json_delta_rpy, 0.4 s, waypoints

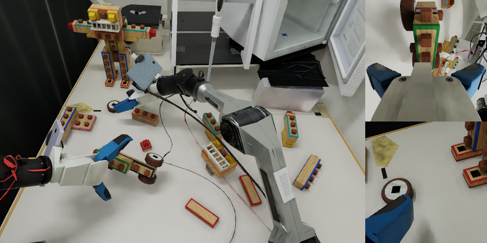R 518 149 70, 30 79 -53, 91 -40 -8, 75. L 219 106 119, 47 -64 -61, 53 -34 78, 29. Camera -136 -16 705, 66 -5 -75, -3 -100 5

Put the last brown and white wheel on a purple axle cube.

{"right": {"position": {"x": 19.1, "y": 17.6, "z": -9.6}, "rotation": {"roll": -0.4, "pitch": -5.0, "yaw": -0.3}, "grip": 0.53}, "left": {"position": {"x": 0.2, "y": 0.0, "z": 0.1}, "grip": 0.00}}
